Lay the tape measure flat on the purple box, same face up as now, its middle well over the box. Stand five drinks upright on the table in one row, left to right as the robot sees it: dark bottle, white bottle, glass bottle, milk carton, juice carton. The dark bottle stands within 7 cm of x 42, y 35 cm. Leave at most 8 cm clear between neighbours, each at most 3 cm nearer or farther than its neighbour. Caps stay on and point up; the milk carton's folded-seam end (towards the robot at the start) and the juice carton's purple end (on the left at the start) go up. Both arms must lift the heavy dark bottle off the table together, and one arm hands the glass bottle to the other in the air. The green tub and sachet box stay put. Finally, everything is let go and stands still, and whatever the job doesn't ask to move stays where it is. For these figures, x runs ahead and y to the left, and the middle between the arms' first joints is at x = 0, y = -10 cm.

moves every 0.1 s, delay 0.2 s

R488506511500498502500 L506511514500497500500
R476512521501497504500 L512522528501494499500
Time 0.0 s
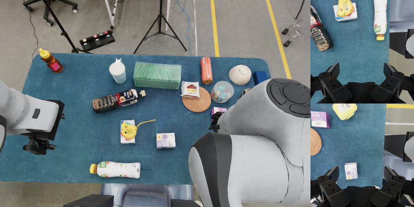C568 R544634266500600495496495400085e540546151 L422630274501600500492500400085e414547156

R457522536501494508500 L522539547501490499500
R443531547500492510500 L530555561499488498500
R436537555499490511500 L535565570498486497500
R433540560498490512500 L537569575496485497500
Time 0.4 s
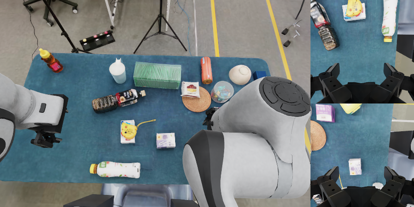C568 R538635271496600500499500400085e541545155 L425634282502600505498505400085e414545163

R433541562498490512500 L537568578496485497500
R434540563499490512500 L538567580497485496500
R435539563499490512500 L538565580498485496500
R435538562500489512500 L538565580499484496500
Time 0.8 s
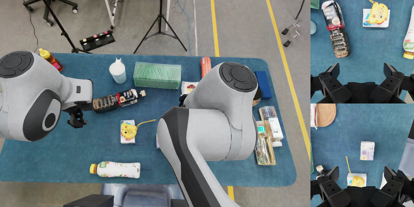C568 R519645287485599501508503400085e542540176 L435651301502600507512507401085e418539189

R434538562500489512500 L534564572499486497500
R434538562501490512500 L529563565499488497500
R433538563501490512500 L519560545499492499500
R433539563501490512500 L510556529499495500500
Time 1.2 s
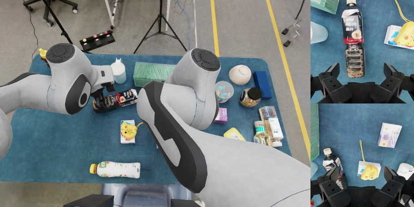C568 R501655304473596501518506402085e538540200 L445668321505600508527507404085e422543218

R433539563501490512500 L504539516
R432539564502490513500 L501523509
R439541558502492512500 L500509506
R446543552501493510500 L499503505
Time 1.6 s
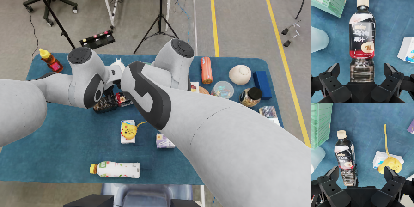C568 R482664321463593500527510404085e532548221 L450682329506600507532505405085e424550234

R464545537501495507500 L499502504
R478545524501497505500 L499504503
R488532514500499504500 L498504502
R494518507 L498504502
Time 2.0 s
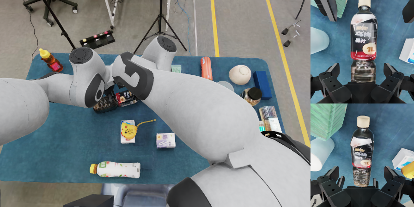C568 R469676334456590498532514406085e528559238 L450683330507599508532505406085e424551235

R495506505 L498504502
R496499505 L498504502
R496499504 L498504501
R497500502 L499504501
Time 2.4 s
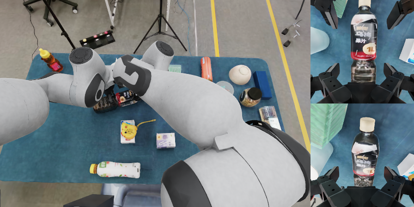C568 R468682336455589498532514406085e527564242 L450683330506599508532505406085e424551235

R497501501 L499504501
R497502501 L500504501
R497502501 L500504501
R497502501 L500504501
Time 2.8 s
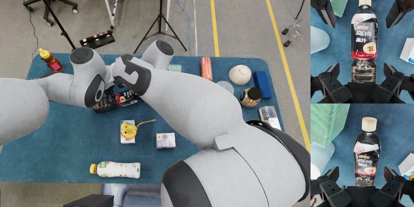C568 R468682336455589498532514406085e527564242 L450683330506600508532506406085e424551235

R497502501 L500504501
R497502501 L500504501
R498502501 L500504501
R499502501 L500504501
R499503501 L500503502
R499502501 L500502502
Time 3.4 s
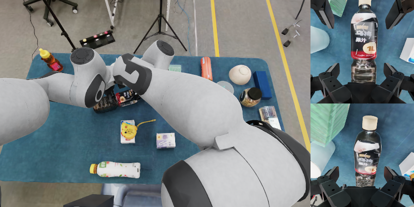C568 R467682336453588498532515406085e527564242 L449683330505600508532506406085e424551235

hold
hold
hold
hold
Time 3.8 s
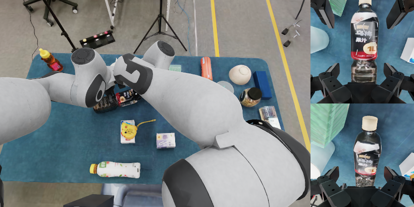C568 R467682336453588498532515406085e527565243 L449684330505600507532505406085e424552236

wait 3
R500512499500501500500 L501512501500501500500
R499524499501502499500 L501523501
R499536500 L502535502500502500500
R500544499 L502544502
R500543499 L501544502
R500539500 L501541503
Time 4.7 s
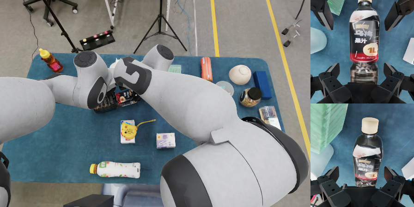C568 R467688337453588499531515406085e526567245 L450689330505600507532506405085e425554239

R499530502 L500533504
R499523504 L500525504
R499515504 L500517504
R499510504 L500511504
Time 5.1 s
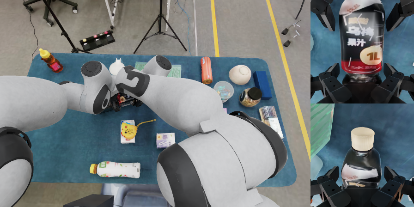C568 R467701335454589499531515406085e525573250 L450702330505600507531505405085e426559247

R500506503 L500506503
R500504503 L500504503
R500502502 L499502502
R500500502 L499501502
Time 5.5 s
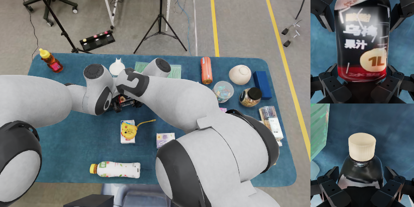C568 R467705336454589499531515406085e525576252 L450706330505600507531505405085e427562249

R500499502501501500460 L499501502501501500460
R500499502501501500460 L499501502501501500460
R500499502501501500460 L499501502501501500460
R501498501501501500460 L500501501500500500460
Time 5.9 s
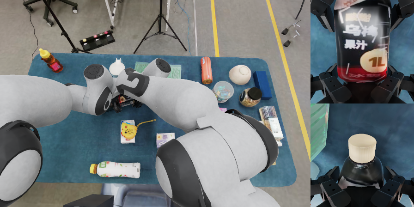C568 R467705336454589499531515406076e525576252 L450706331505600507531505405076e427562249

R500499501502501500460 L499500500500500499460
R500499501502500500460 L499500500500500499460
R499485500502500500460 L499485499500500499460
R498470499 L498470498
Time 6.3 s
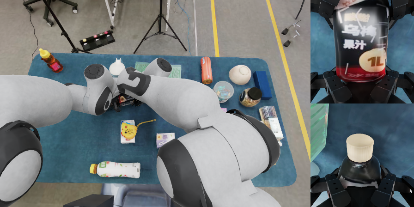C568 R467704336453588498530514406064e525576252 L450706331504600507530505405063e427562249

R496451497502501499490 L496452496
R494433495 L494434494
R484421488502503494490 L484425489501502494490
R475416481502504489490 L475424482501503489490
R465423473502505483490 L465434475501504484490
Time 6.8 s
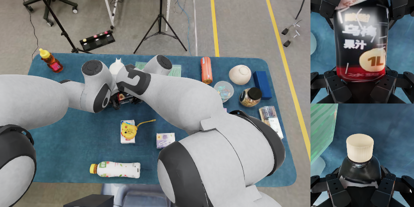C568 R466698337452588500530515406063e525573249 L449699332504600508529506405063e425559246

R458433468502506481490 L459445470501505481490
R455441466503506480490 L457454469502506480490
R456444467503507479490 L458458471503506479490
R463449473504506481490 L466461477503505481490
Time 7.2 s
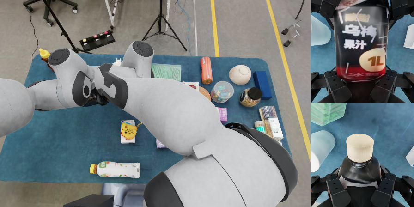C568 R455679334465594502526512404063e519564239 L438683330518598508525503403063e418550235

R470452479504505483490 L472463482503504483490
R485462488504503488490 L487470490503502488490
R498471493503501492490 L499477495503500492490
R507478497503500495490 L507482498502499495490
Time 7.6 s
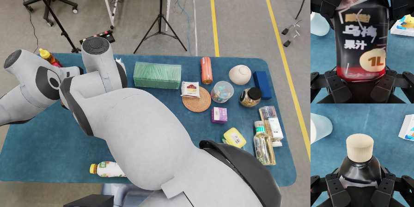C568 R440670327482598505522509403063e511561232 L424676324535594506519499402063e412546227

R510482498502500496490 L511485499502499495490
R510482498503500496490 L510485499502499496490
R509482498503500496490 L509486499502499496490
R508482498503500496490 L509486499502499496490
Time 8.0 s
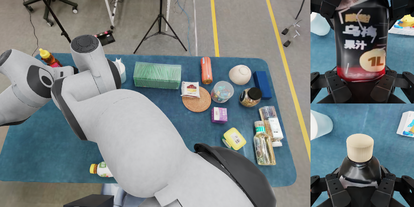C568 R439668326484599505521508403063e509561231 L423674323537593506518499402063e412546226

R508482498503500496490 L509486499502499496490
R508482498503500496490 L509486499502499496490
R508482498503500496490 L509486499502499496490
R507483498503500497490 L508486498502499496490
R505484497502500498490 L505487497502500497490
R502488496 L501490496
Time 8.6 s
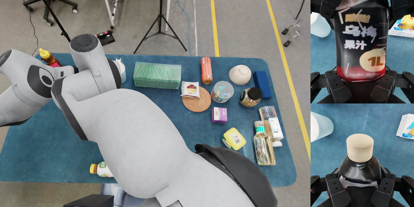C568 R440667327486599505522508403063e509561231 L424674324538592507519500402062e412546226

R501492495 L500494495
R500495495 L500496495
R500496495 L500497495
R500496495 L500497495
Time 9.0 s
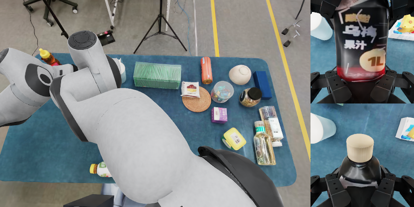C568 R441664327487599506522509403063e510560230 L425672324539592508519500402062e412545224

R500496495 L500497495
R500496495 L500497495
R501496495 L500497495
R501496496 L500497496
R501497498 L500498498
R502498499
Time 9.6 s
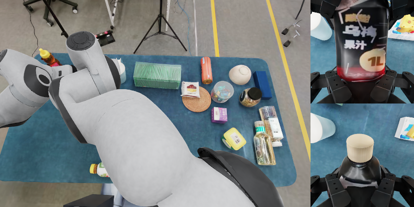C568 R441664326487599506522509403063e510559229 L425671323540591508519501402062e412545224

hold
hold
hold
hold
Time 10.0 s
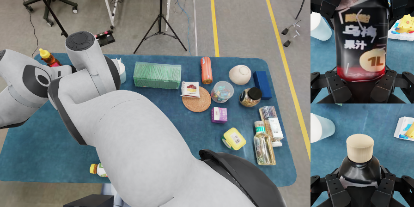C568 R441663326487599506522509403063e510559228 L425671322540591508519501402062e413544223

R501500501501500500522
R501500501501500500522
R501500501501500500522
R501501501501500500515
R505488499 L499500503
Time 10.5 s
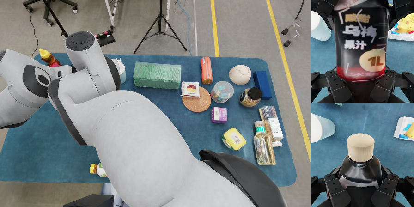C568 R440663325487599507522510403077e510558228 L425671322541591508518500402062e413544223

R509475498 L499499504
R511458497 L499499504
R514447495 L499499504
R526449489498504498500 L483499500
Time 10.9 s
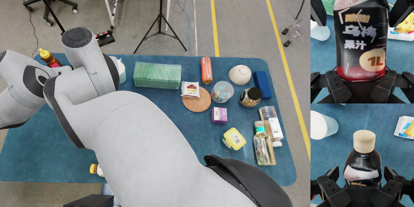C568 R440656325486599509523512403085e512556226 L425671322541591507518500402062e412544223

R536456484497506497500 L467498497
R555482471496512496500 L453496493504498491490
R570505459495517495500 L445494489506497482490
R574532447494522494500 L450491488509496475490
